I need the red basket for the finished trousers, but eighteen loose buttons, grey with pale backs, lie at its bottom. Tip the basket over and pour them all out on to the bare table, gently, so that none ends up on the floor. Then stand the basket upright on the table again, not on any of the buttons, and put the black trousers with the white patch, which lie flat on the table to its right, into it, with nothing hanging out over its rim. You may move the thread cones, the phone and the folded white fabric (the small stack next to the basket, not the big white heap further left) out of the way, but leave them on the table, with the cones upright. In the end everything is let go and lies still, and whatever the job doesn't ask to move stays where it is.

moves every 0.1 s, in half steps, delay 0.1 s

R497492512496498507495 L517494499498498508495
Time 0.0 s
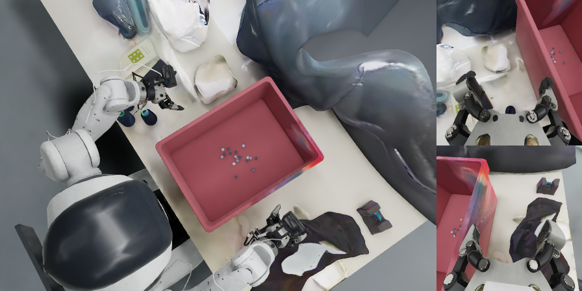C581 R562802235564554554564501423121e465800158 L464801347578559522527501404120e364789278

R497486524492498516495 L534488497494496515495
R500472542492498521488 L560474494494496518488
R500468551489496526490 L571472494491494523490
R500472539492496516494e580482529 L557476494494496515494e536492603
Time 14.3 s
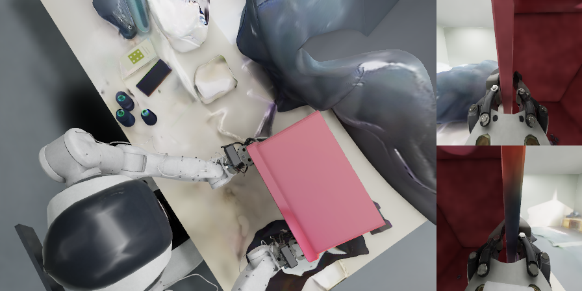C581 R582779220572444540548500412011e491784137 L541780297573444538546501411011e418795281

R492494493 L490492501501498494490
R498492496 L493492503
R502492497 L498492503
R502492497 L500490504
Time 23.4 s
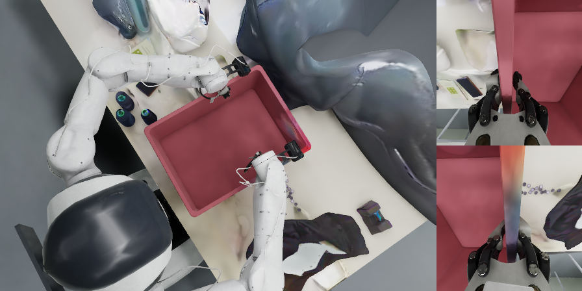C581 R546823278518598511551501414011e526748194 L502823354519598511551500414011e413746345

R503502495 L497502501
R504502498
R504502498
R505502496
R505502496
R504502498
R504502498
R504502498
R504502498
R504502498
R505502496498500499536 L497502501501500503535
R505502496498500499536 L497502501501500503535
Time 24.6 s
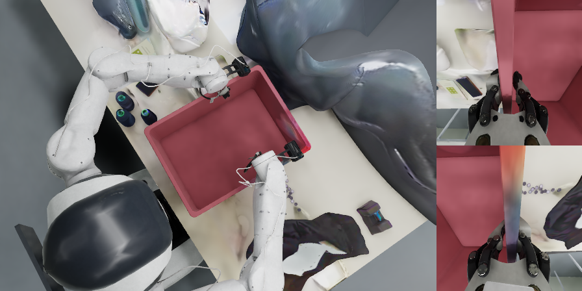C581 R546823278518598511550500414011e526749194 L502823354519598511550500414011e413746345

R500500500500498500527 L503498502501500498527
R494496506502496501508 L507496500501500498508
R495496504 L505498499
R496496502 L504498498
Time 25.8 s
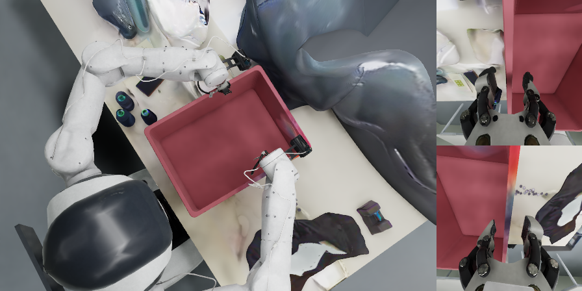C581 R550802276515598512561500420058e529735191 L501806354517598510550500414054e411739347

R532482438 L477448519505504491500
R528502430499500502500e509480438 L467460520505504491500e447466510
R517502456e504476465 L481476512503502495500e468470507
R521502457 L474486520504502493500
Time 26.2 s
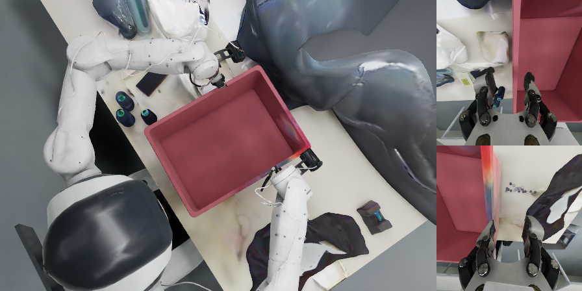C581 R555798266515598512562500422059e531730181 L497796357523597512549500413059e404734349

R520508442497498501500 L461490523504506489500
R529510429 L448490532507504488500
R518506457 L469494517504502493500
R517508459499502502500 L470496515504504493500
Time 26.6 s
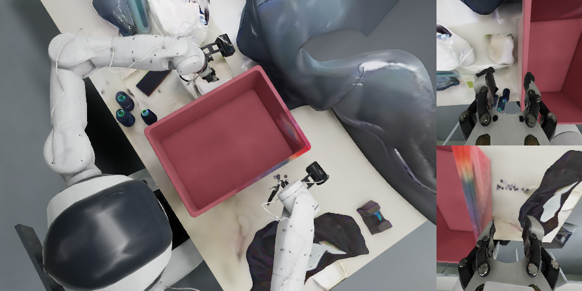C581 R561798254515598511562500421059e532729171 L490793362530594516546500411059e392731349

R521514445e497488461 L462494521504506489500
R529520429498502503500e495488450 L448494529505504487500
R518510455 L466498517504502493500
R515514460 L466498517503502495500
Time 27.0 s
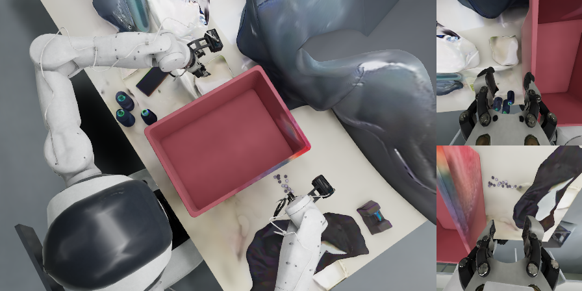C581 R565801243513599510561500421059e531728163 L483792367538591518543500410059e380728347

R519520449497500501500 L462492521504506489500
R527528432496504502500 L448492532507504488500
R516520458 L466498517503502495500
R516522458498502503500 L476502509502502497500
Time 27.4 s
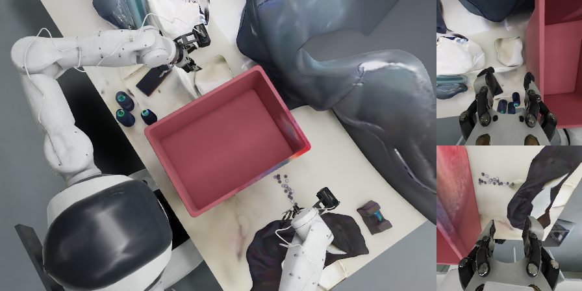C581 R569804234512599509561500421059e530728157 L476790371545587520540500408059e370725344

R522528448 L478500510503504495500
R528536433496504502500 L472500516503502495500
R516526458 L483500509
R515524460498504503500 L492502502
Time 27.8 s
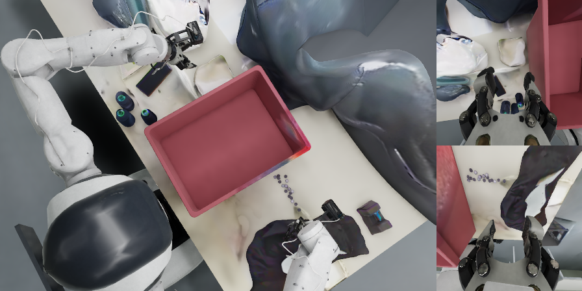C581 R573809224511599508560500420059e529730152 L472789374549585521538501407059e365723342

R519530449 L497502498
R527538432496504502500
R516526458
R515524460498504503500
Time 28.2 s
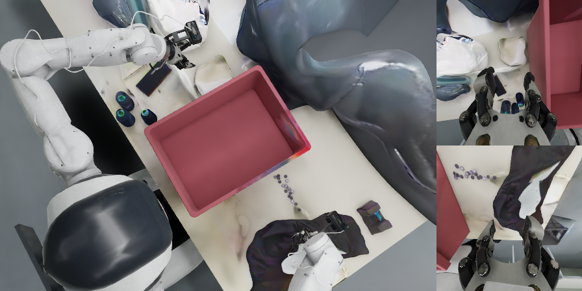C581 R577814215509599507559500419059e527732148 L471789374549585521538501407059e365723341

R519528449
R527536432496504502500
R517524456
R515524460498504503500
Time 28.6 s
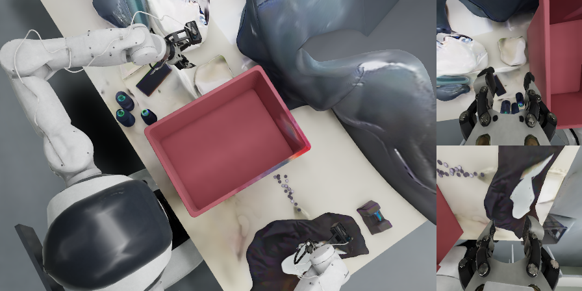C581 R581818206508600506558500419059e526733145 L471789374549585521538501407059e364723341

R519530449
R524536433496504502500
R514524457
R515524460498502503500
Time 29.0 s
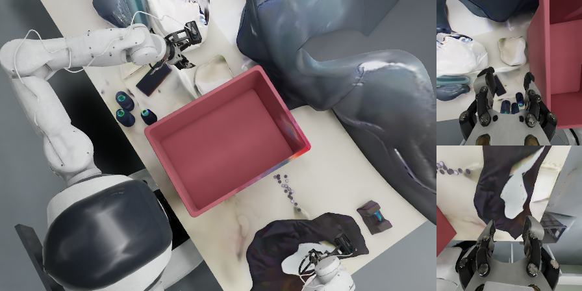C581 R585823197507600505557500418059e525735144 L471789374549585521538501407059e364723341

R521530450498502503500
R526538434496506502500
R513524459
R511530462
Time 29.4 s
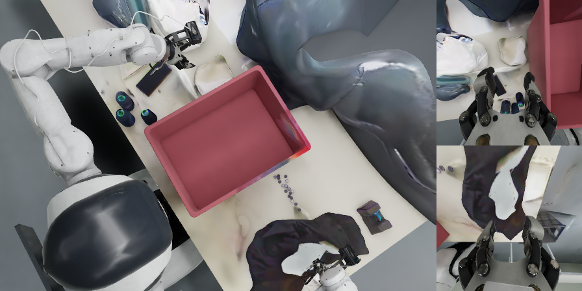C581 R589828187505600503556500417059e525737144 L471789374549585521538501407059e364723341

R517542456498500503500
R519554441495504504500
R510534464
R502540480
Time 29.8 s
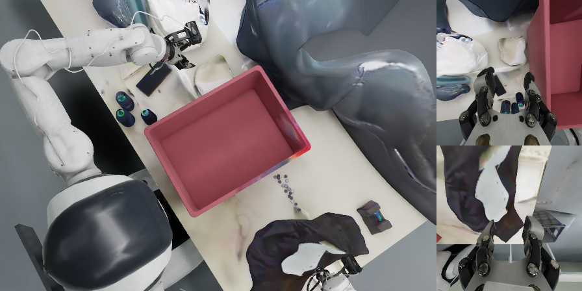C581 R593836178504600502555499416059e526740146 L471789374549585521538501407059e364723341

R502550492
R500554488
R500546488
R499536490
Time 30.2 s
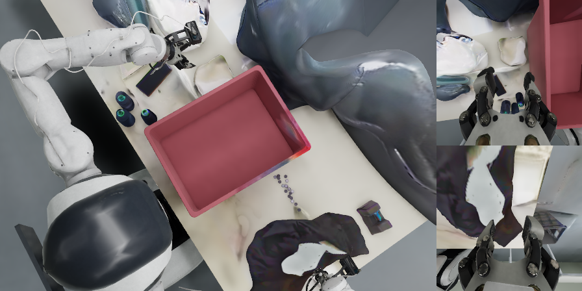C581 R594844176504600502554500416059e526744149 L471789374549585521538501407059e364723341

R497530493
R498524496
R497520498
R497518498
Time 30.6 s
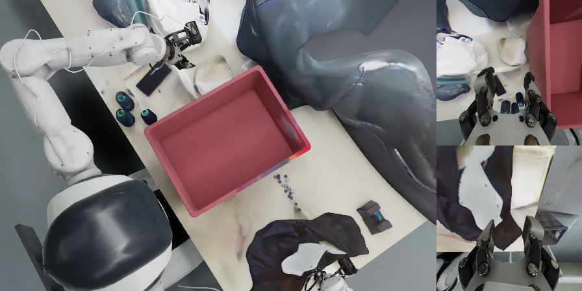C581 R594849175504600502554499416059e527747152 L471789374549585521538501407059e364723341

R498516499
R498516499
R498516499
R497514498
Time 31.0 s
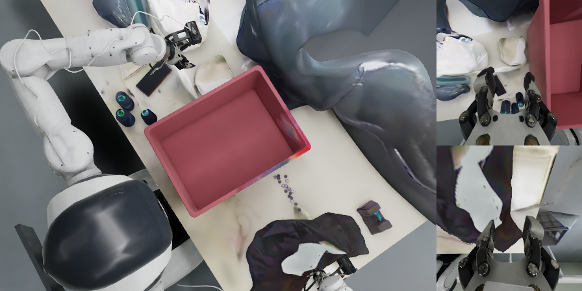C581 R594852175504600501554499416059e527749154 L471789374549585521538501407059e364723341

R498508499
R498504499
hold
hold
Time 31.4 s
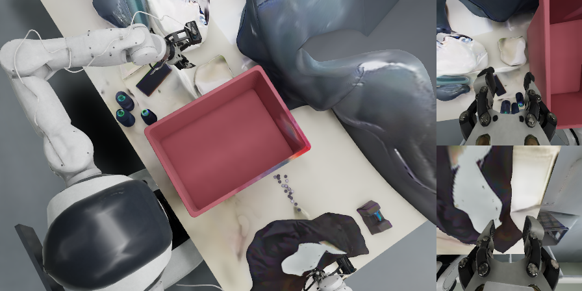C581 R594853175504600501554499416059e527749154 L471789374549585521538501407059e364723341

hold
R498514499
R498526499
R498534499
R498532499
R498526499
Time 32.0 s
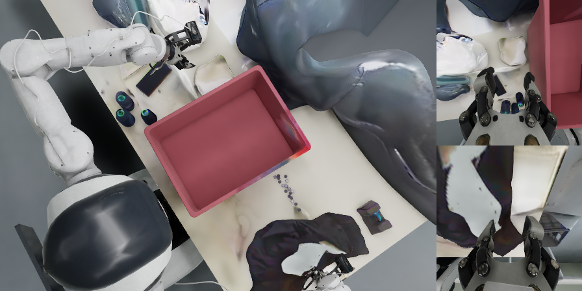C581 R593857175503600502555499416059e527752157 L471789374549585521538501407059e364723341

R501520498501502503500
R501516498
R501516498
R498516499
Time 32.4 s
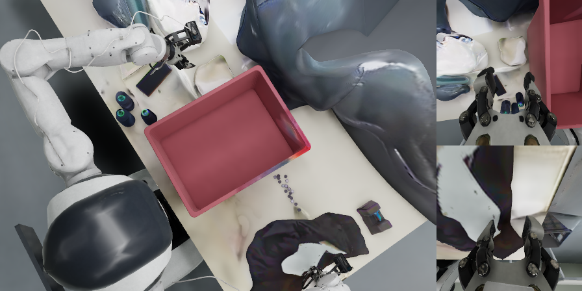C581 R593862175502600502554500416059e526757162 L471789374549585521538501407059e364723341

R499516502
R500514500
R498510499500500500460
R496506500500500500460
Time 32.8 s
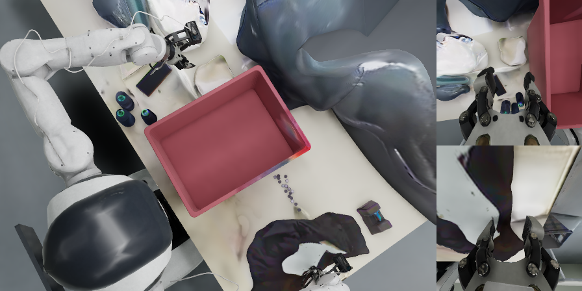C581 R594864175502600502554500416060e525760166 L471789374549585521538501407059e364723341

R497506493497500501460
R499506486496500500470
R496504495497500501484
R493504500499498502491
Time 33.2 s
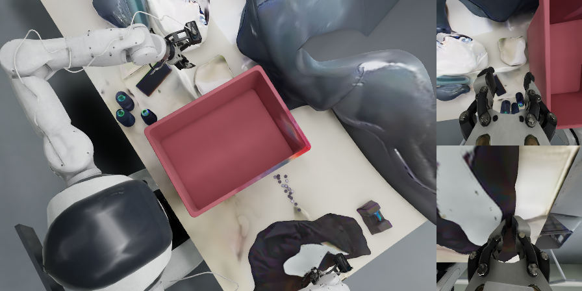C581 R594864175503600502553500415010e525760167 L471789374549585521538501407059e364723341

R495504501499498502491
R495502501499498502492
R496502502
hold
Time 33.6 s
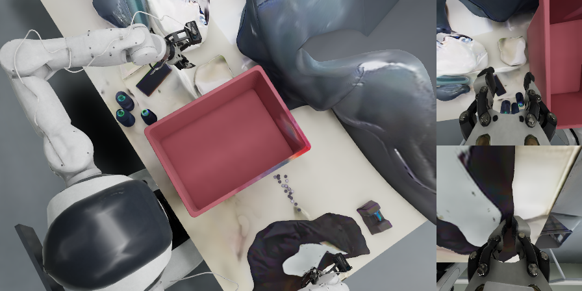C581 R594865175503600501554500416009e525760167 L471789374549585521538501407059e364723341

hold
hold
hold
R497474505
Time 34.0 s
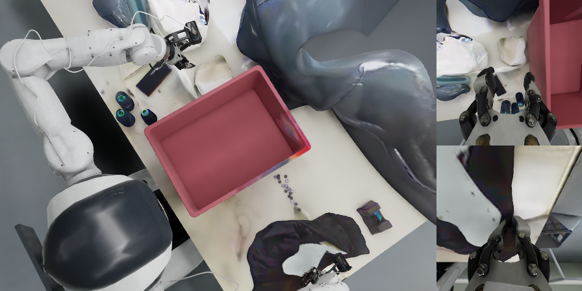C581 R594865175502600501554500416009e525760167 L471789374549585521538501407059e364723341

R495448509
R497408512
R501384514500500500492
R503374518
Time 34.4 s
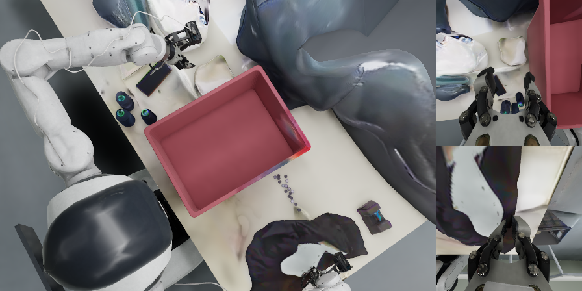C581 R591853176500600500554500416009e527750155 L471789374549585521538501407059e364723341

R506374522
R505374519
R507372520504498493492e485460451
R511418513506498494492e488482470
